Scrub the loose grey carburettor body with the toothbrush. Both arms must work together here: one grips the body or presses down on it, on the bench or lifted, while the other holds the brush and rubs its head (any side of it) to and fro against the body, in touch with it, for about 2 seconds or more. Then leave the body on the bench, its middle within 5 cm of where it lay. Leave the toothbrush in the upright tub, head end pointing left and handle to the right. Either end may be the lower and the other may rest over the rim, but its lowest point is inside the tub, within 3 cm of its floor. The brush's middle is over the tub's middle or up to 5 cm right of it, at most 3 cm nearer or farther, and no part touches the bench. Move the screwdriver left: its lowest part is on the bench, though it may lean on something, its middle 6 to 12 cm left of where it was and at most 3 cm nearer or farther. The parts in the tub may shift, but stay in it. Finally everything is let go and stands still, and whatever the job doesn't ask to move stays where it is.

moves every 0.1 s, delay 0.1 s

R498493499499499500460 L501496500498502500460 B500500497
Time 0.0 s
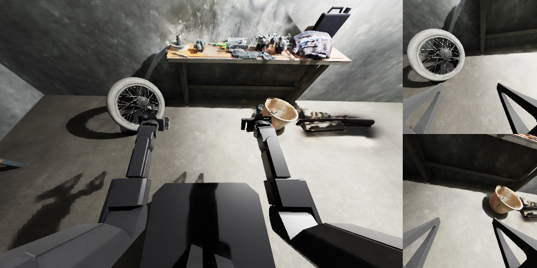C560 R572628353507552585599485501099e579606235 L437626353489551585599515504099e433605235

R497486498498498500460 L501492499495503500460
R493466499497495501460 L500477500491506501464
R491452498496493502468 L500462502489508502485
R494435503499493501484 L500449508491510503500
R492431503499493501495 L503450507490511502500
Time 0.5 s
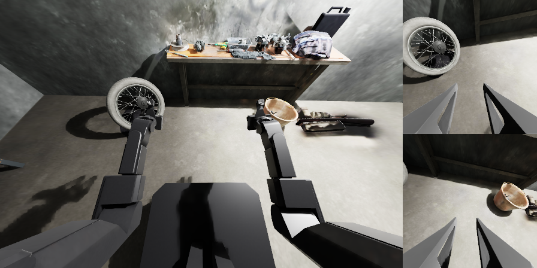C560 R567619350498562578599490511034e581605237 L439622350497568573599514491048e429603239

R491433501498492501500 L502454505488510503500
R491435500498492501500 L502455504488510503500
R493437500498493501500 L504455504489511502500
R492437499498493501500 L502457504488511502500
R493440499498493501500 L501458504487510502500e425430544
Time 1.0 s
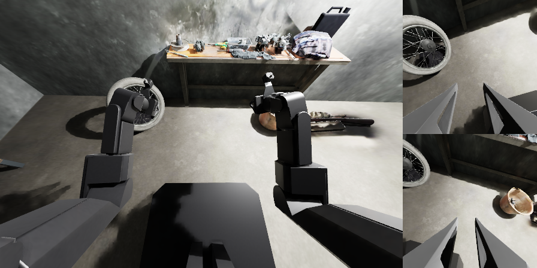C560 R560592348484571568596497526031e587600251 L442603350509586550594509468048e418593256

R493443499498493501500e557458541 L499460504487510504500e405398547
R496458500498496500500e570451532 L482468497485511514500
R508474497499496490500 L491467500486510509500
R495488497499497499500 L503481500490507503500e484442525
R493497497500497499500 L493491503496502505500
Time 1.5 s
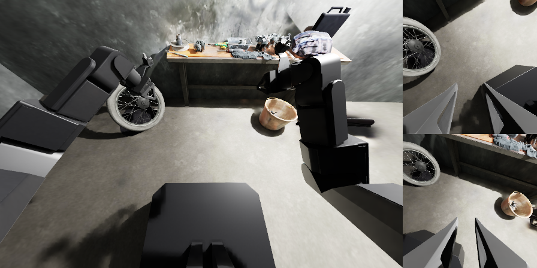C560 R558572349477574563594500534031e605584266 L445584350515595526586500448048e390555275

R499499498e520483501 L492497500495500502500
R500499498e525478502 L497500499495500501500e495480505
R506497498501500495500 L494496502
R501496498 L491497502
R498498499 L495501500
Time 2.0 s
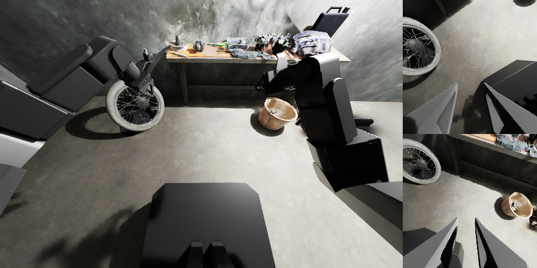C560 R557572348477575562594500535031e610579267 L444582350513597521584500446048e388545278

R498499500 L496501500
L496501500
L497501500
L498500500
hold
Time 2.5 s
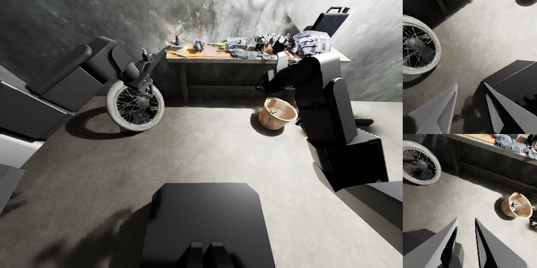C560 R556571348477574563594500535031e610579268 L443582350513597521585500447048e388545278

hold
hold
R502500500
R502501500
hold
hold
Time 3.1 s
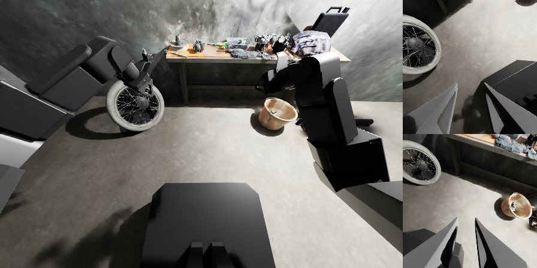C560 R556571348477574563594499535031e611579268 L443582350513597521585500447048e388545278

B505499502
B510497503
B515496504
B518495504
B519494504
B520494505
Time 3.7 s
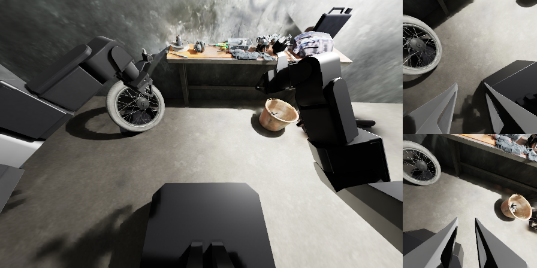C560 R556572346477574563594499535031e611580265 L443583347513597520585500448048e387546276

B520494505
B520494505
B520494505
B519494505
B519494505
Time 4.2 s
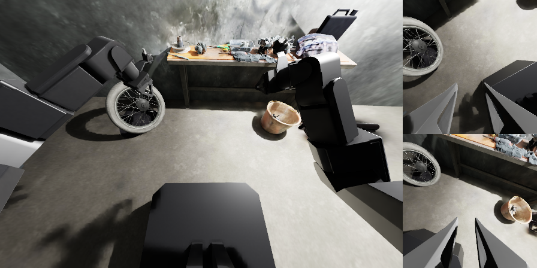C560 R556573347477574563594499535031e610581267 L442584349513597520585500447048e387547278

B519494505
B519494505
B520494505
B520494505
B520494505
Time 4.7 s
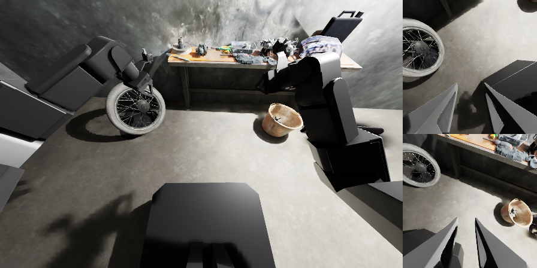C560 R554573347476574563593499536031e609581267 L440584348513597521586500448048e385547276

B519494504
B519494504
B519494505
B519495505
B520495505
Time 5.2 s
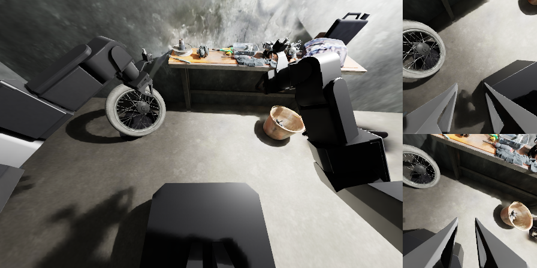C559 R554570347477574563594499534031e608578267 L440581350513597520585500447048e385544279

B520494505
B520494505
B519494505
B519494504
B519494505
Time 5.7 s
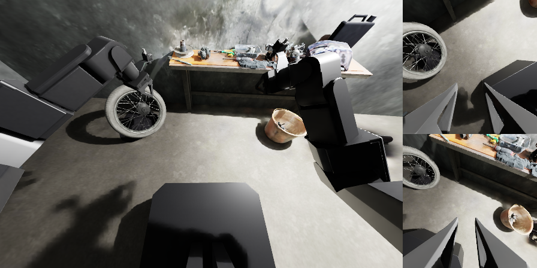C560 R558572346477574563594499535031e612579266 L444583348513597520585500448048e388545276

B519494505
B519494505
B520494505
B520494505
B520494505
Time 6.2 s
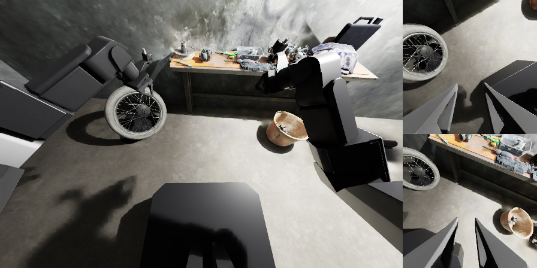C560 R556569348477574563593499536031e611577268 L443580349513597521585500448048e388543277

B519494504
B519494504
B519494505
B519494505
B519494505
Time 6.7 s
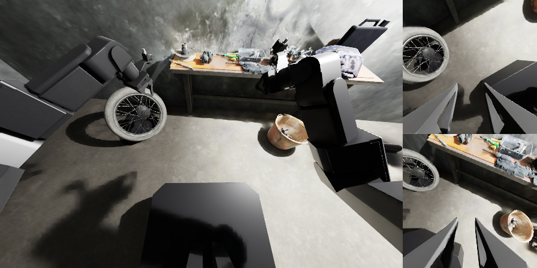C559 R560573347477574563594499535031e614581267 L446584348513597521585500448048e391546277

B519494505
B520494505
B520494505
B520494505
B520494505
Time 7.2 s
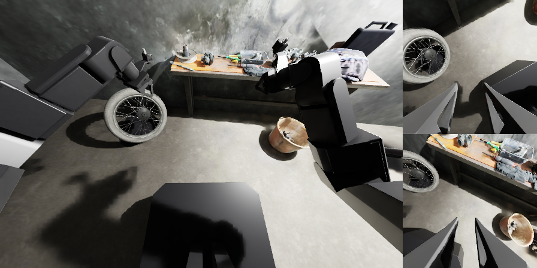C560 R556570349477574563594499534031e610578268 L443581351513597520585500447048e387544280

B519494505
B519494504
B519494505
B519494505
B519494505
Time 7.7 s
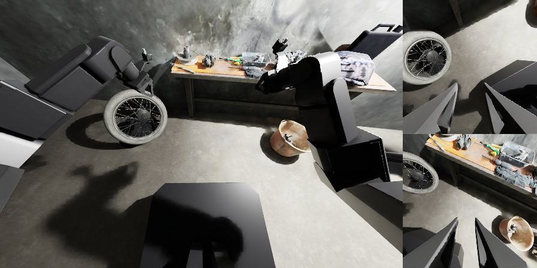C560 R561573347477574563594499535031e615581266 L447584349513597520585500447048e392547277

B519494505
B519494504
B519494504
B520494505
B520494505
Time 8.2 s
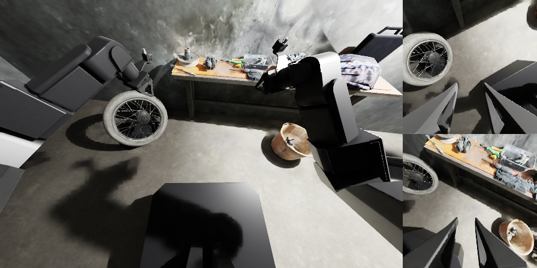C561 R558572346477574563594499535031e612580266 L444583347513597521585500448048e389546275

B520494505
B519494505
B519494505
B519494505
B519494505
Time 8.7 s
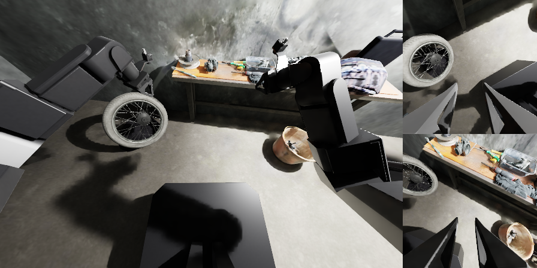C559 R556572348478574564594499533031e609580267 L442583351513597520584500446048e386546281

B519494505
B519494505
B519494505
B519494505
B520494505
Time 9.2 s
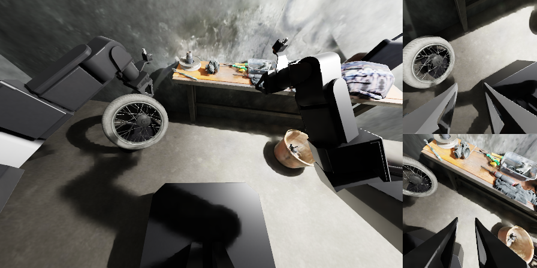C560 R556571347477574563594499535031e611579267 L443582349513597520585500448048e387545278

B520494504
B520494504
B519494505
B519494505
B519494505
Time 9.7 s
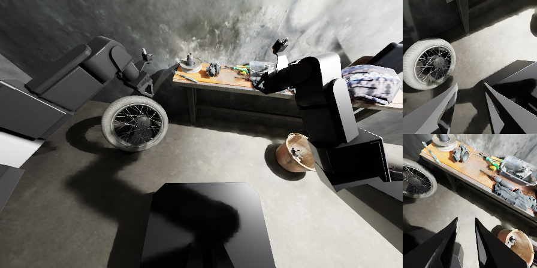C560 R557574349477574563594499535031e611582269 L443585351513597520585500448048e388548280

B519494505
B519494505
B519494505
B519494504
B519494505
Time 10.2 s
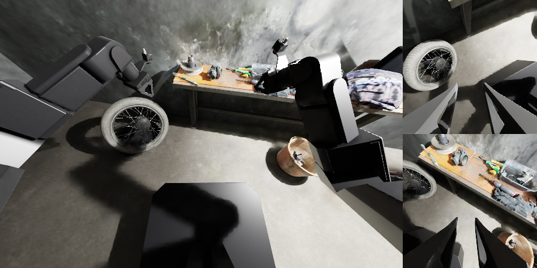C560 R557574347478574563594499534031e610582266 L443585350513597520585500447048e387548279

B520494505
B520494505
B520494505
B519494505
B519494505
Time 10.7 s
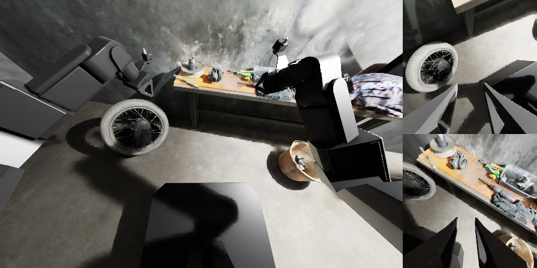C560 R562572342478574563594499534031e615580261 L448583345513597520584500446048e392546275

B519494505
B519494505
B519494505
B519494504
B519494504
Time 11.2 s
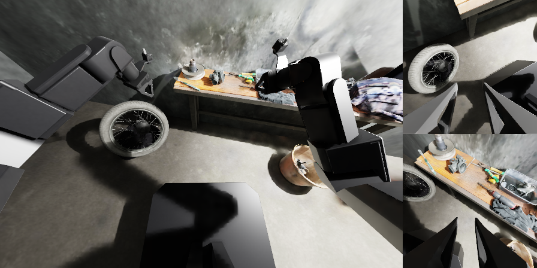C560 R560569343478574563594499534031e613577262 L446580346513597520585500447048e390543275

B519494505
B519494505
B519494505
B519494505
B519494505
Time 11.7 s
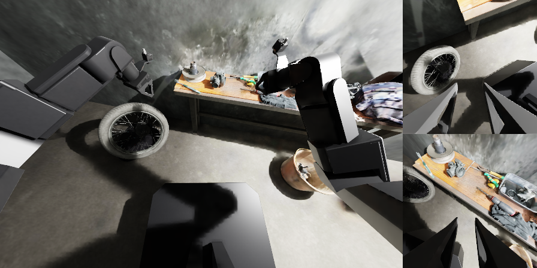C560 R560573349476574563593499536031e615581270 L446584349512597521586500449048e392547277

B520494505
B520494505
B520494505
B519494505
B519494505
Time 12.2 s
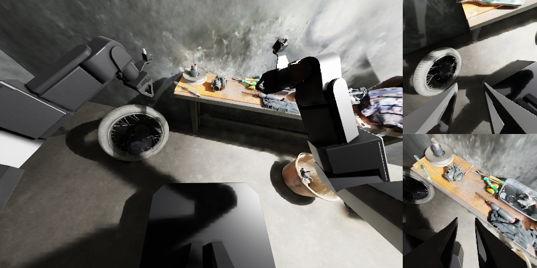C560 R557574346477574563594499535031e612582266 L444585348513597520585500447048e388548277

B519494504
B519494505
B519494505
B519494505
B519494505
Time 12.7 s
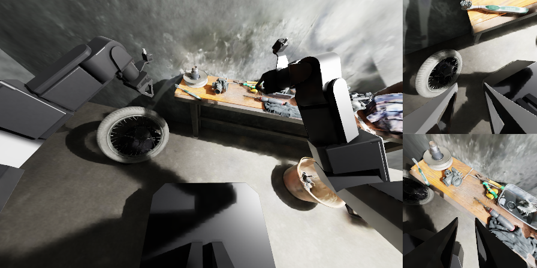C560 R556571347477574563594499535031e611578267 L443582349513597520585500447048e387544277

B519494505
B519494505
B519494504
B519494504
B519494505
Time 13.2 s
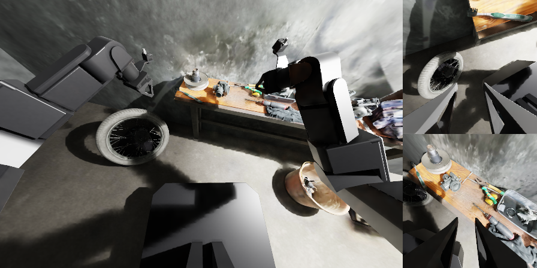C560 R558570345477574563594499534031e611578264 L444581348513597520585500447048e388544277

B519494505
B519494505
B515495503
B510496502
B505498501
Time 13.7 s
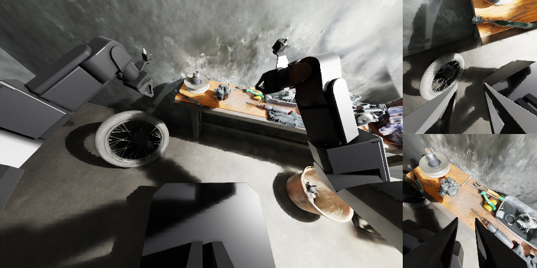C560 R557573346478574563594499534031e610580265 L443584349513597520585500447048e387546278

hold
hold
hold
R493501502499498500500
R486502503498496499500
R473504506497493497500e499484522
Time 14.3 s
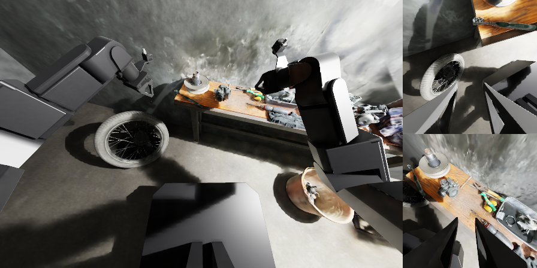C560 R554573345477575562594499535031e609580265 L442583348513597520585500447048e386546277

R463504510496491497500e496480531
R471503509497492495500
R474504510497493497500
R464507508495491497500e488484529
R461506509495491497500e488478532
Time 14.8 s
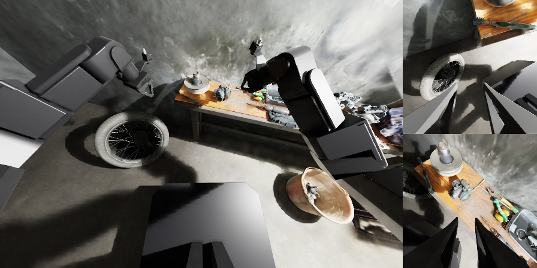C560 R540575348473580554587497548031e605574276 L442583348513597520585500447048e386546277

R467502512497491495500
R464506510496491496500
R462507508495492497500
R462506509495492497500e481476529
R464505511496491496500e483469531
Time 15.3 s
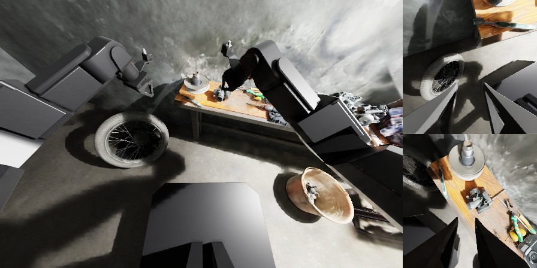C560 R521578351469585542578497562031e597567289 L442583348513597520585500447048e386546277

R471503513498492493500
R466506510496492496500
R460508507495491496500e471478525
R464505509495492496500e473472525
R472507513498493495500
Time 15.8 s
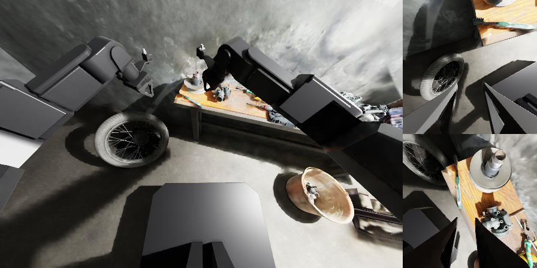C560 R504581354469590531567497575031e586556301 L442583348513597520585500447048e385546277

R471516512498495497500
R475520506497496497500e476488512
R482521503497498498500e483489509
R493516507501500497500
R493516505
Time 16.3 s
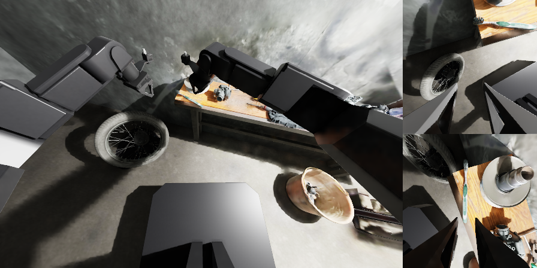C560 R493588358471592525561497580031e576549307 L442583348513597520585500447048e385546277

R490516501
R491515500e491497503
R494514499e494496503
R497511499
R496504503
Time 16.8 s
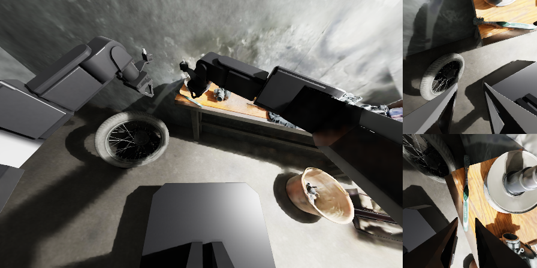C560 R491595358471592525561497580031e573549308 L442583348513597520585500447048e385546277

R494505502
R493507501
R493508500
R496505500e495496503
R497504499e497496502
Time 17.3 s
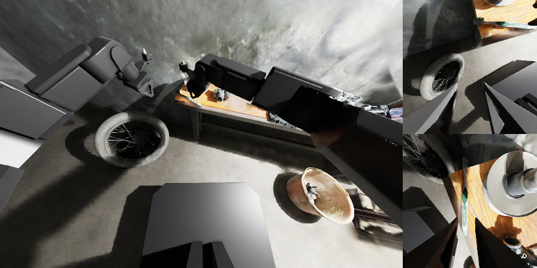C560 R490597359471592526561497579031e572549308 L442583348513597520585500447048e385546277

hold
R499497503
R499497503
R499498502
R498499501
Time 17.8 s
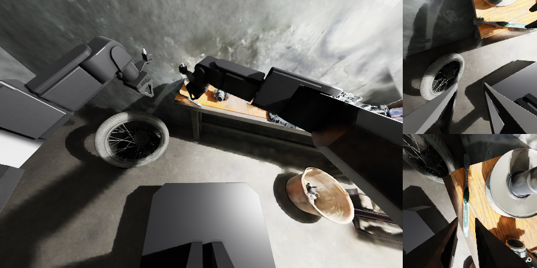C560 R489598359471592525561497579031e572549308 L442583348513597520585500447048e385546277

hold
hold
hold
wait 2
R499502500
R499505499500499500500
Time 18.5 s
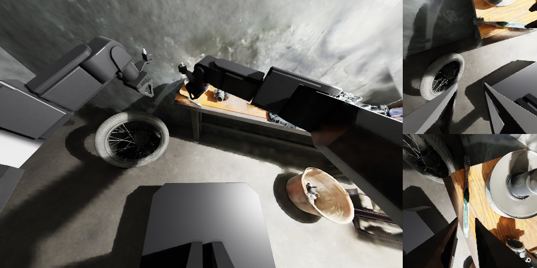C560 R489598359471592525561497580031e571549308 L442583348513597520585500447048e385546277

R498507498
R499509498
R498511498499499500500
R499511497
R500513497
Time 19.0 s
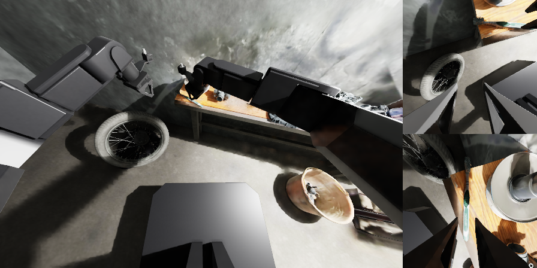C560 R488599360470592526560497580031e570549308 L442583348513597520585500447048e385546277

R500515496
R501517495
R501517495
R501516496
R501516496
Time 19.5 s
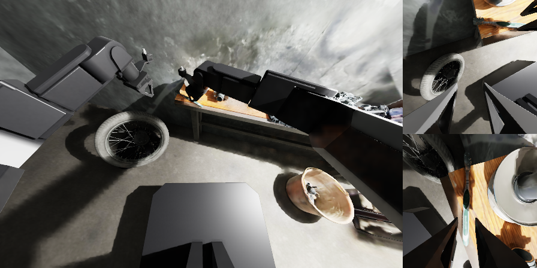C560 R488602360470592526560497580031e570550308 L442583348513597520585500447048e385546277

R500516495
R500516495
R500516495
R501516495
R501516495
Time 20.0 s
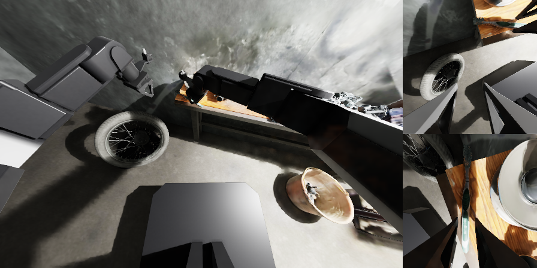C560 R488606360470592526560497580031e569551308 L442583348513597520585500447048e386546277

R500500500500500500500
R500500500
hold
R500502499
R500501499
R500500499
R500501499500500500468
R500500499500500500468
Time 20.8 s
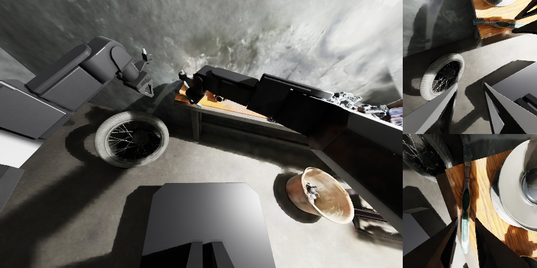C560 R488606360470592526560496580024e569551308 L442583348513597520585500447048e385546277

R499501498500499500483
R500501499500499500488
R500501499500500501488
R500500500500500501488
hold
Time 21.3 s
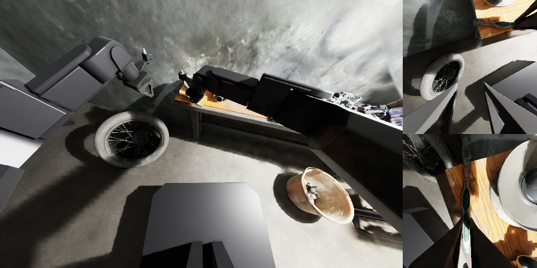C560 R487606360470592526559496580012e569551308 L442583348513597520585500447048e385546277

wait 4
R502501499
R502502499
R501501499
hold
hold
R501496499
R501491499
R503477499502499499490 Le496485502
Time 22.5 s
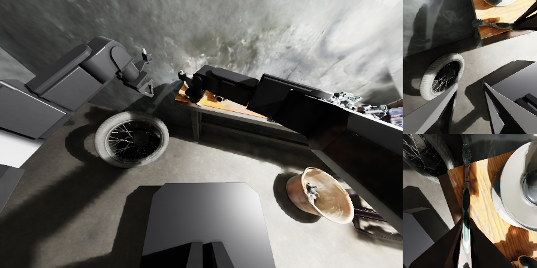C560 R487605359470592526559497581012e569551308 L442583348513597520585500447048e385546277

R505465500504499498490 Le495481502
R503469504504499499490 L493498500
R504466504507498498490 L496499501
R510465500508497496490 Le496481502
R510464500508495496490 Le495476503
